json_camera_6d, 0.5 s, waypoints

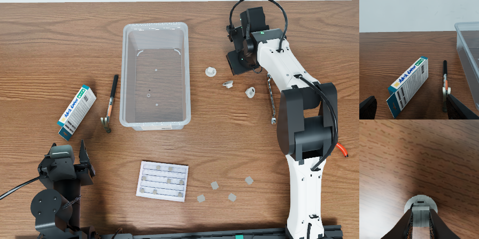R 181 -166 1014, -9 4 100, 93 -35 10, 16. L -257 64 780, -14 -84 53, 99 -11 8, 62. Camera 926, -3 -34 -94
{"right": {"position": [0.181, -0.166, 1.014], "rotation": [-0.349, -0.937, 0.008, 0.933, -0.347, 0.099], "gripper": 0.016}, "left": {"position": [-0.257, 0.064, 0.780], "rotation": [0.010, -0.537, -0.844, 0.990, -0.111, 0.082], "gripper": 0.062}}

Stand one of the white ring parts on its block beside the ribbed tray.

{"right": {"position": [0.170, -0.171, 0.965], "rotation": [-0.271, -0.959, -0.077, 0.948, -0.280, 0.149], "gripper": 0.011}, "left": {"position": [-0.182, 0.054, 0.736], "rotation": [0.033, -0.411, -0.911, 0.924, 0.360, -0.129], "gripper": 0.048}}
